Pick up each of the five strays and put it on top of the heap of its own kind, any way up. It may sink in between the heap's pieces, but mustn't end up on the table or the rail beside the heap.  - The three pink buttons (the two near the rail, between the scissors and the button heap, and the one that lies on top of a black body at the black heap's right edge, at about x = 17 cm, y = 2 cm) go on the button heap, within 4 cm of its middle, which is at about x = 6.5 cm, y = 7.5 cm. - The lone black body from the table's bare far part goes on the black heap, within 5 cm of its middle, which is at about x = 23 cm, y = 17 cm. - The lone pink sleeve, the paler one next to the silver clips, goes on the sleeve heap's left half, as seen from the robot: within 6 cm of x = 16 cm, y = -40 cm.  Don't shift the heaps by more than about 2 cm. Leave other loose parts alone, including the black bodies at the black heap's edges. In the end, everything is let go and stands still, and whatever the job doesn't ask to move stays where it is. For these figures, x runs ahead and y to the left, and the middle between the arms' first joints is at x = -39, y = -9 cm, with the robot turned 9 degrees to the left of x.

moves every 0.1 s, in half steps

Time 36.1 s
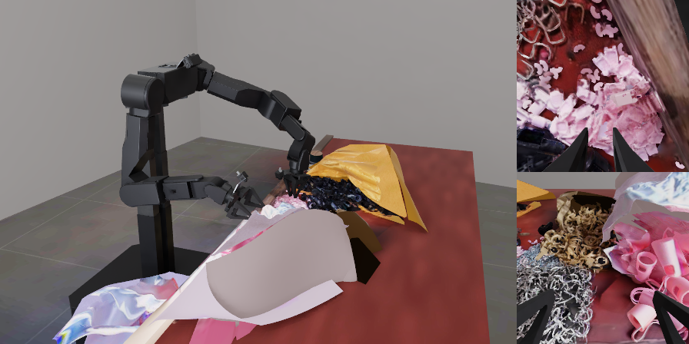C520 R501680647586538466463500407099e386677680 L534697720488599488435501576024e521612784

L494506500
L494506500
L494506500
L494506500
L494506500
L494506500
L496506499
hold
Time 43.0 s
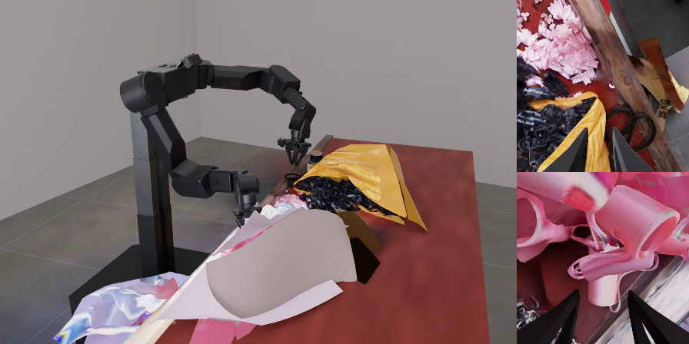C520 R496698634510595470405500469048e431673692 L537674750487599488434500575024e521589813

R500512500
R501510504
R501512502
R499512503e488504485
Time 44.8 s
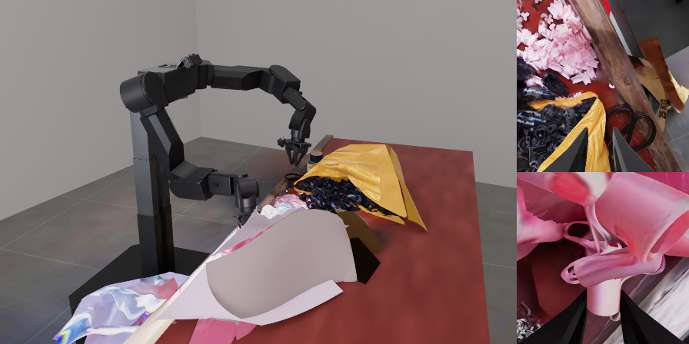C520 R496701634510595470405500469030e429674690 L537674750487599488434500575024e521589813

R501498502500500500494
R503498501500500500494
R503496501499500498494
R503496501499500498495
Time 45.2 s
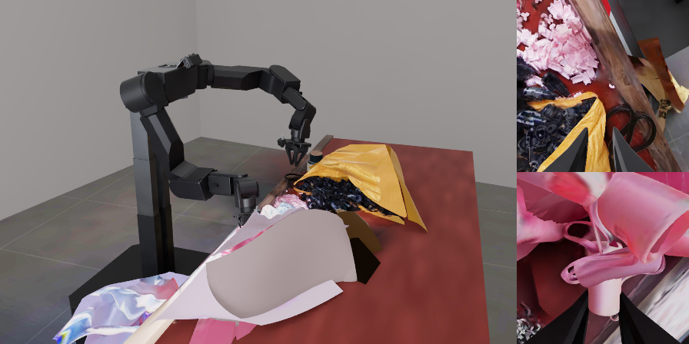C520 R496701634510595470405500469027e429674690 L537674750487599488434500575024e521589813

R501498502500500500507
R501492504
R501482504
R500478511
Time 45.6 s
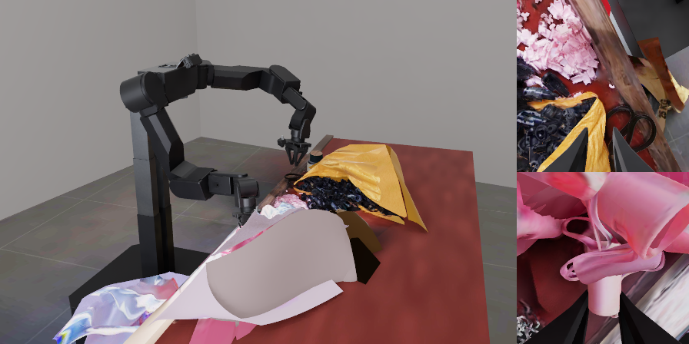C520 R495701635509595471405499469027e429674690 L537674750487599488434500575024e521589813

R499476515
R500482511
R502492512e494502500
R504496511e496502499
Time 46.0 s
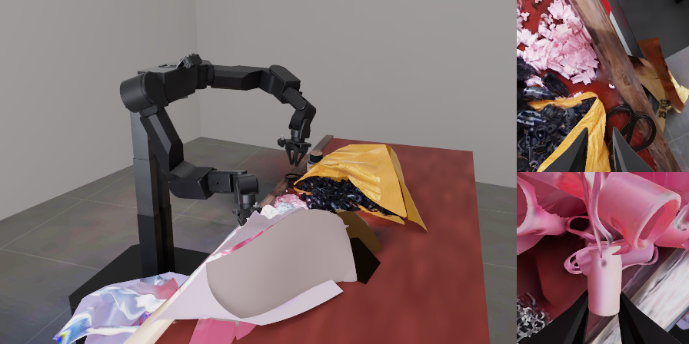C520 R495699636509595470405499469027e429674690 L537674750487599488434500575024e521589813

R502496506
hold
hold
R500472500494498496500
R499446498492494494500
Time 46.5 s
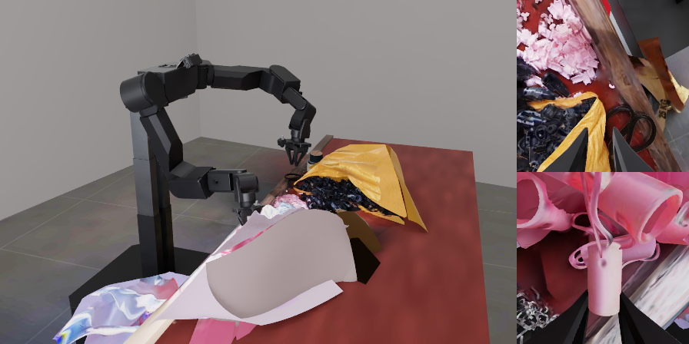C520 R495696637510595470405500468027e428674690 L537674750487599488434500575024e521589813

R498426494479488488500
R496420489469484484500
R481432475467482484500
R473440459467482484500
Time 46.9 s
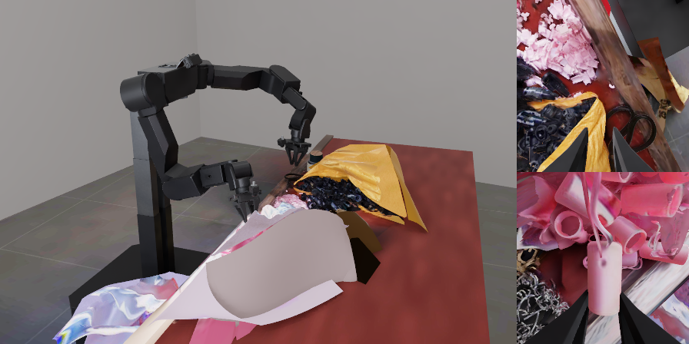C520 R494684634524586455411501455027e421676688 L537674750487599488434500575024e521589813

R467454442469484485500
R465466438469482485500
R473480435485476495500
R478488433501472504500
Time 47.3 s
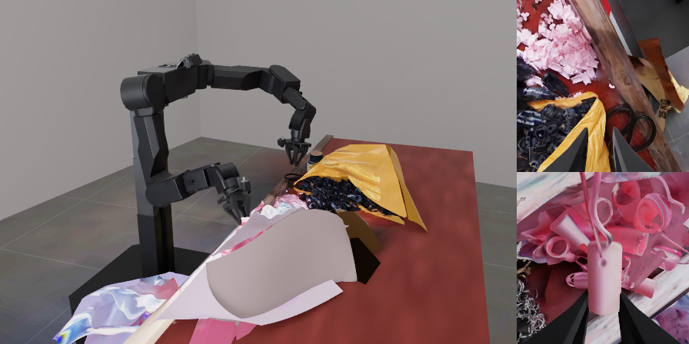C520 R490680624539578451421501439027e408677678 L537674750487599488434500575024e521589813

R488482443499486503500
R501498455499490503500
R522516477506480504500
R519516464505484507500
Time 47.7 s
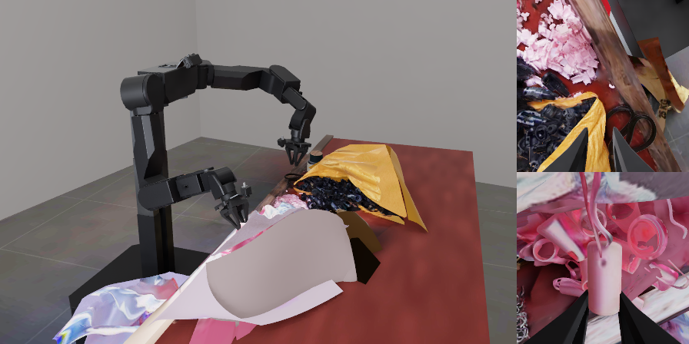C520 R490682618542581459430500429027e404675668 L537674750487599488434500575024e521589813

R513500466501492502500
R512502481499496498500
R510510492502496499500
R506514492
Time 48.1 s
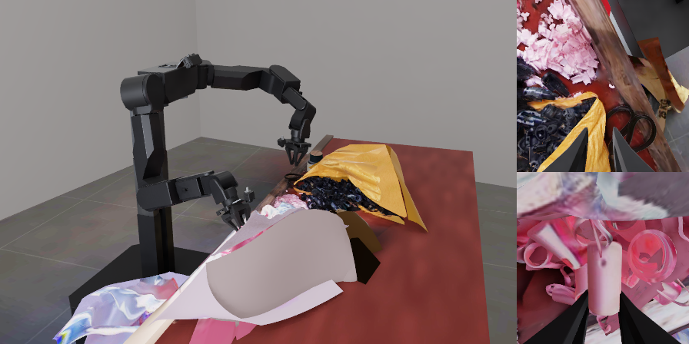C520 R491685615542582461433500426027e404674665 L537674750487599488434500575024e521589813

R504510488500498500500
R505510490
R502510489500498500500
R504512492
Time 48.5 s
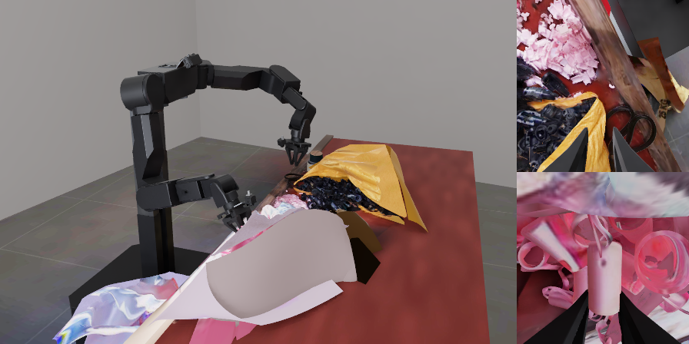C520 R492687615543582462434500424027e404674664 L537674750487599488434500575024e521589813

R500506489
R501502491e498496488
R502498493e498496488
R500496494498500501519
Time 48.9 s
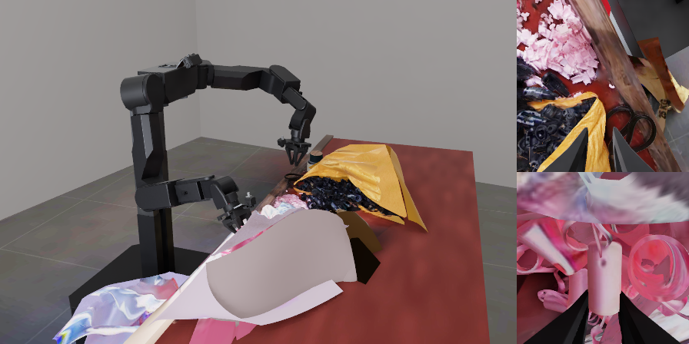C520 R492687613543582462434500425031e403673663 L537674750487599488434500575024e521589813

R502498499500498500519
R503498501500498500512
hold
hold
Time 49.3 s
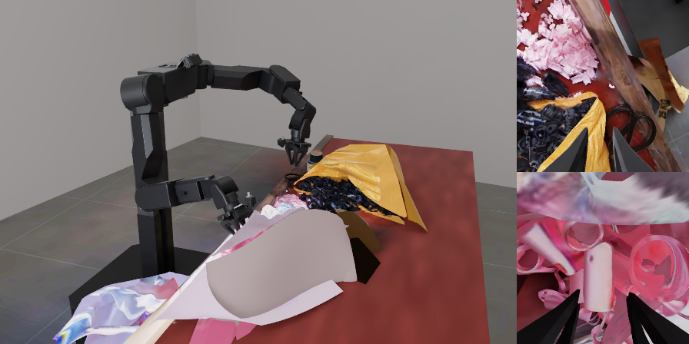C520 R492687614544582462434500425046e403673663 L537674750487599488434500575024e521589813

hold
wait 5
R488476519
R474452541
R495444557496496495500
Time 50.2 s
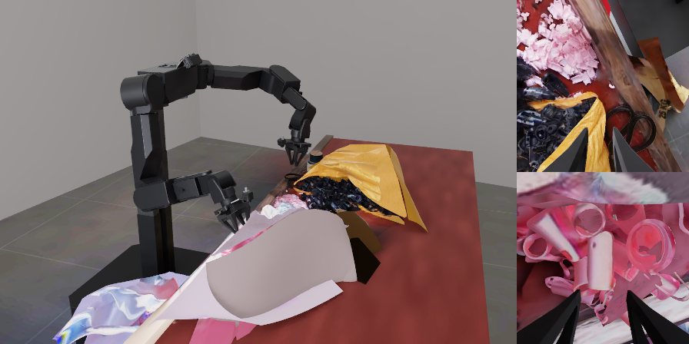C520 R489683617542583463435499424046e402674663 L537674750487599488434500575024e521589813

R518452564495492491500
R533464575499490492500
R546474569499490492500
R557480558499488490500
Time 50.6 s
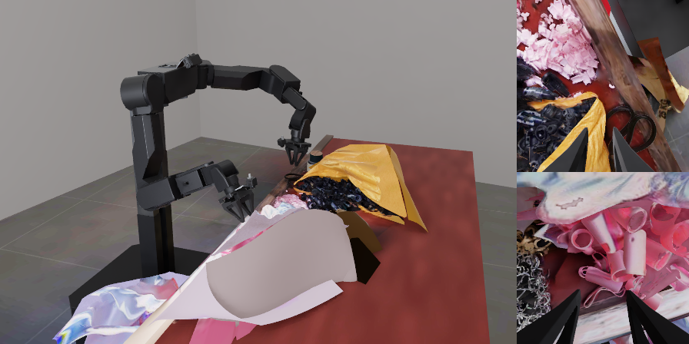C520 R494678629547581464440500420046e404675667 L537674750487599488434500575024e521589813

R564482556497488492500
R548482534498494494500
R551488537500492494500
R558494539500490494500
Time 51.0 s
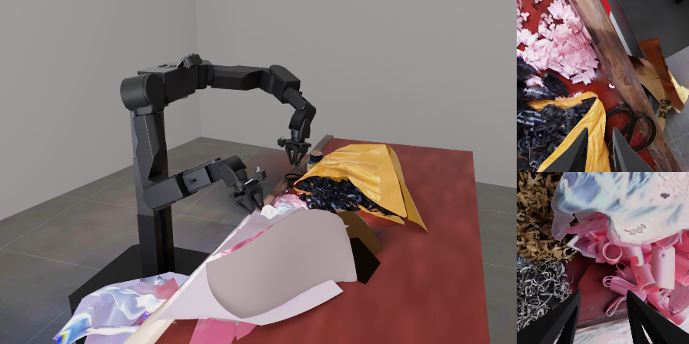C520 R503675636553578466445500416046e410675669 L537674750487599488434500575024e521589813

R573494550499488492500
R553492536500492494500
R550496533499492498500
R561494535498490494500
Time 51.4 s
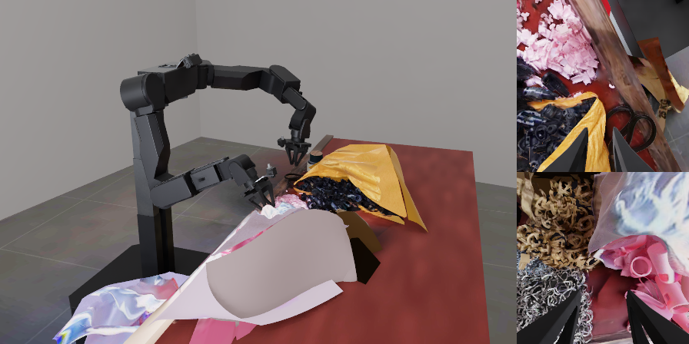C520 R513674642558575468451500413046e416674671 L537674750487599488434500575024e521589813

R577492549499488492500
R551494537501492496500
R550498533499492498500
R563496533496490495500
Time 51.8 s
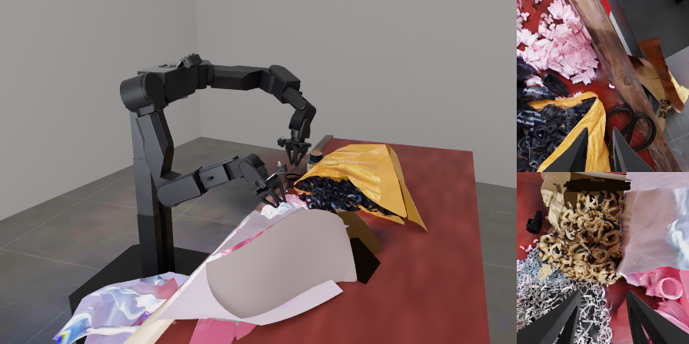C520 R523674647562573471457500410046e423673672 L537674750487599488434500575024e521589813

R578494546497488492500e553484500
R553496534501492496500e537488497
R549502531502494499500
R562502531501496497500
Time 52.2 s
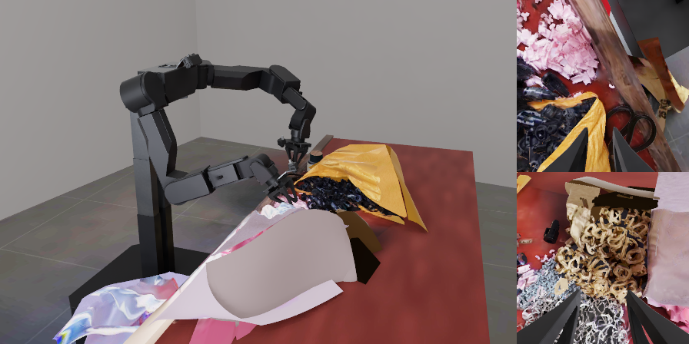C520 R533675652565571473462500408046e429671671 L537674750487599488434500575024e521589813

R580498546501492497500
R556494537501494497500
R551502529
R561510529e551474501
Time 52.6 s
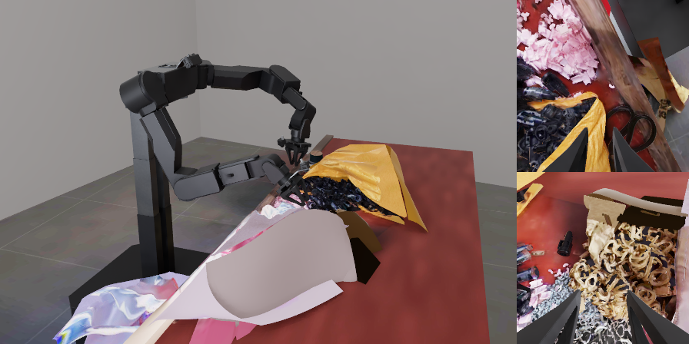C520 R544676657567570474463500407046e437668673 L537674750487599488434500575024e521589813

R579506544e569464503
R556498537
R552508532
R563518533
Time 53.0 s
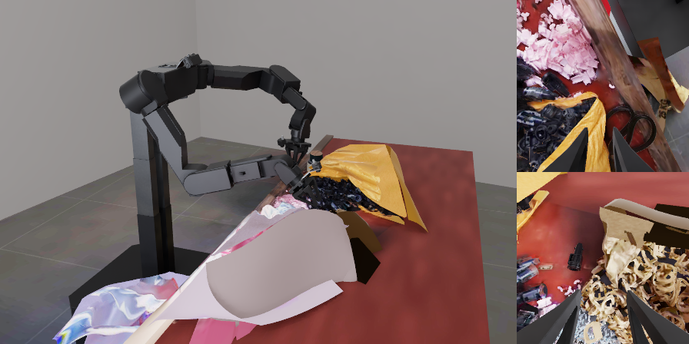C520 R554678661567569473464500407046e446663673 L537674750487599488434500575024e521589813

R578518540
R555504536e551462501
R547518530e546464498
R548528521
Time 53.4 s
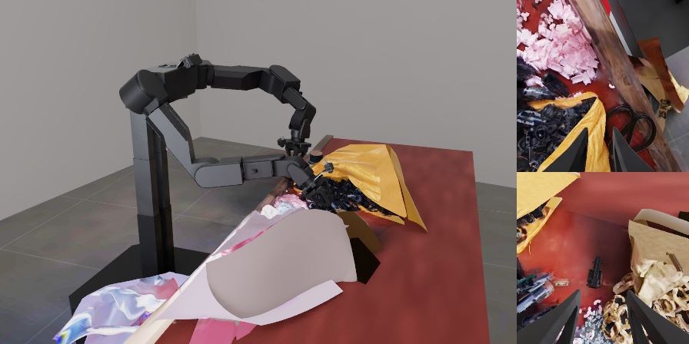C520 R565681665568568474465500406046e456656674 L537674750487599488434500575024e521589813

R546534515
R540522530
R528512530
R516514520e519480500
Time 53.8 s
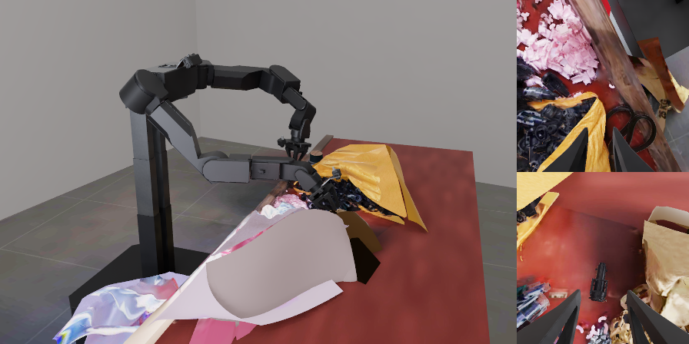C520 R571687667567570475464501407046e462652675 L537674750487599488434500575024e521589813

R509516514e513486495
R507512508
R506510498
R506506498
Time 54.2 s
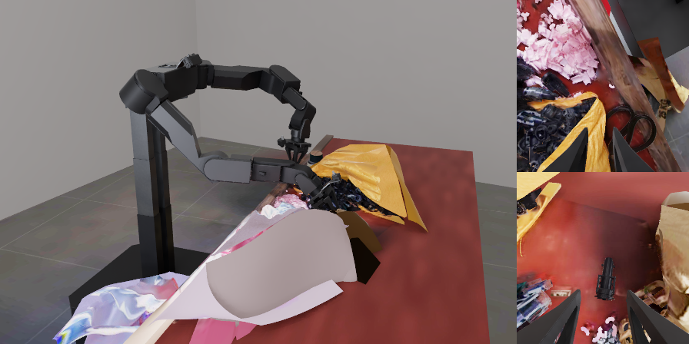C520 R571691669567570475465501406046e463651675 L537674750487599488434500575024e521589813

R506504500
R509504501
R508504504e512486492
R508496504e510486492
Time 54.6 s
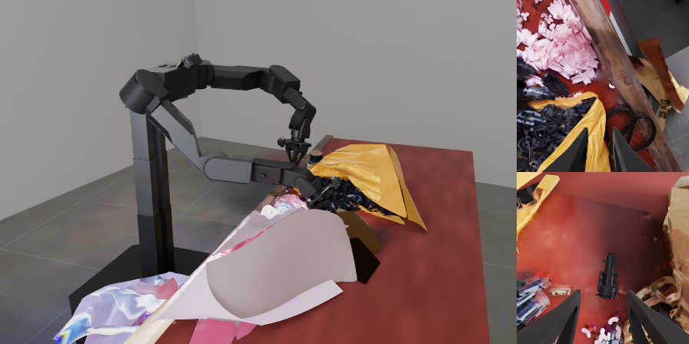C520 R571694670567571477465503406046e463650675 L537674750487599488434500575024e521589813

R509488495494498500500
R508486493
R508486493
R508486493
R508488493
R508486493
R506488494
R507486495
R509486495
R509486495
R507486495
R507486495
R509486495
R509486495
R507486495
R507486495
R509486495
R509486495
R507486495
R507486495
R509486495
R509486495
R507486495
R507486495
R513494489
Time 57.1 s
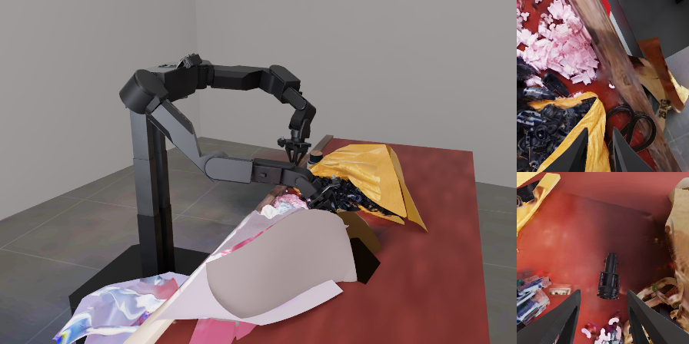C520 R571694670567570476465501406046e464649674 L537674750487599488434500575024e521589813

R518504485
R516510486
R511510496
R508512506
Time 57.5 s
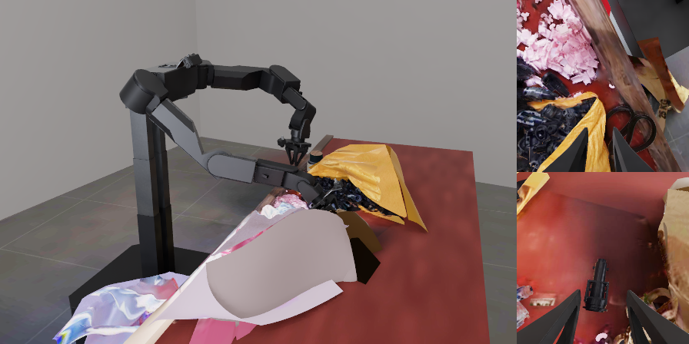C520 R573698665567570474464499407046e466646673 L537674750487599488434500575024e521589813

R507510508
R507508514
R510504517
R511504519
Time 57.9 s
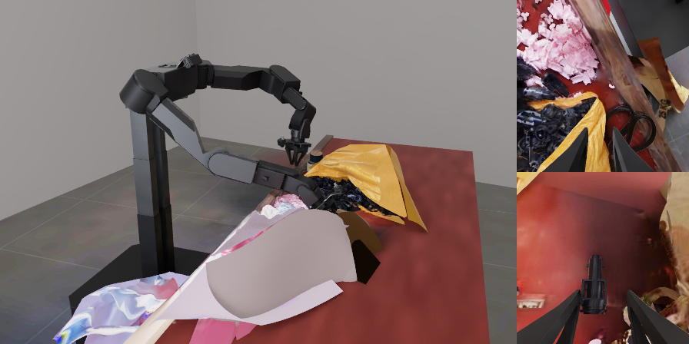C520 R573701664567569473464499407046e467645673 L537674750487599488434500575024e521589813

R509506520
R507504521
R506502521
R504502522
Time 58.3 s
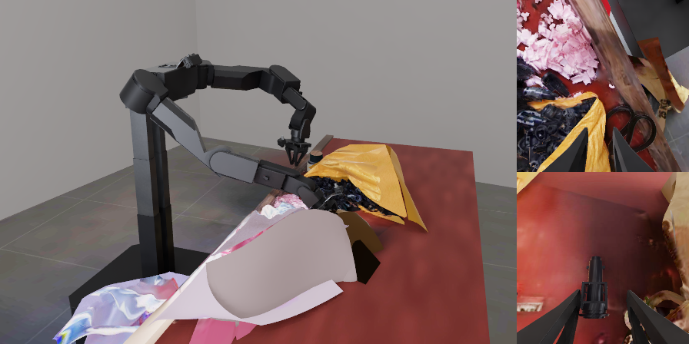C520 R573701664567569473464499407046e468644674 L537674750487599488434500575024e521589813

R504502522
R504500522e508492504
R504502522e508492504
R505500513
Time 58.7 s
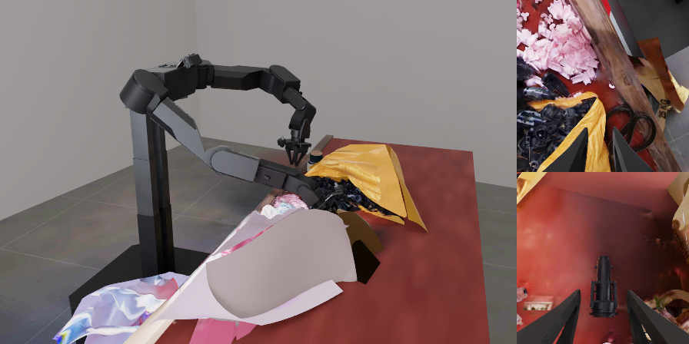C520 R574701666567570475464501407046e469643674 L537674750487599488434500575024e521589813

R503500509
R501500510
R503498509
R503496509
R503496509
R504496511
R506494511
R506494511
R504496511
R504496511
R506494511
R506494511
R504496511
R504496511
R506494511
R506494511
R504496511
R503496509
R504496511
R506494511501498497495
R506494511499498498495
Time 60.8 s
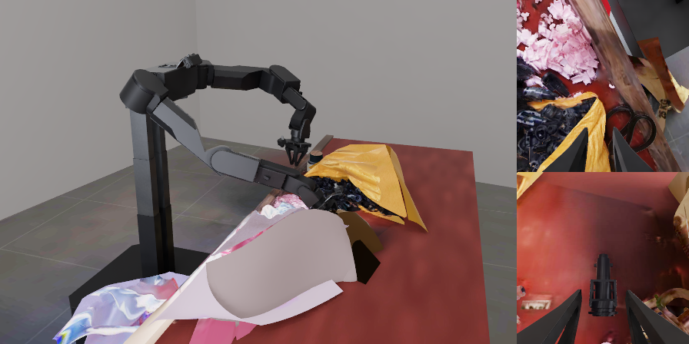C520 R574702666567570475464501407043e469643674 L537674750487599488434500575024e521589813

R505494509500500500493
R505496509500500500493
R506496511502498499493
R503496509500498500493
